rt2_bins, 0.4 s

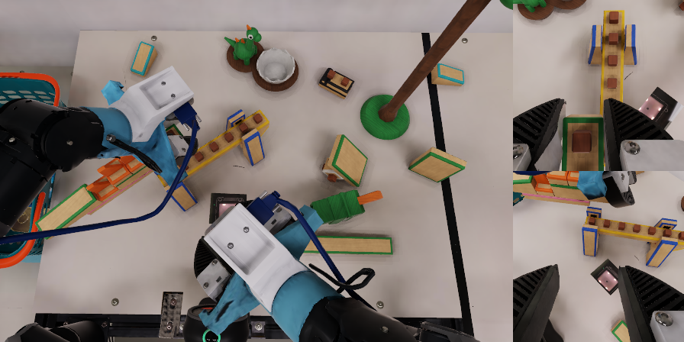R 173 19 226, 49 53 -70, 73 -69 -1, 49. L 333 103 161, 37 -34 -86, -79 -61 -10, 31. Camera 117 -22 690, 28 1 -96, 1 -100 0

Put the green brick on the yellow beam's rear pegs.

0 128 128 128 128 128 128 118 117 126 121 128 127 124 255
